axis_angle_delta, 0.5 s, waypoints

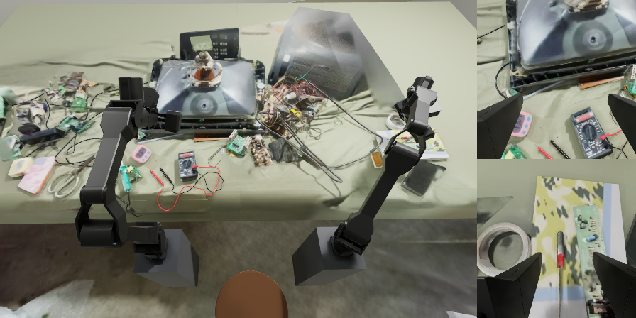R 435 -677 95, 8 -56 -83, -99 -11 -2, 50. L 360 294 264, 70 -6 -72, -18 -98 -8, 86. Camera -199 40 874, 54 -1 -84, -2 -100 0

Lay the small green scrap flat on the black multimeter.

right position: 0.0 0.0 0.0; rotation: 0.27 -0.51 0.81 0.1; gripper: 5.0
left position: -1.1 1.0 3.1; rotation: -0.54 -0.48 0.69 13.1; gripper: 8.6
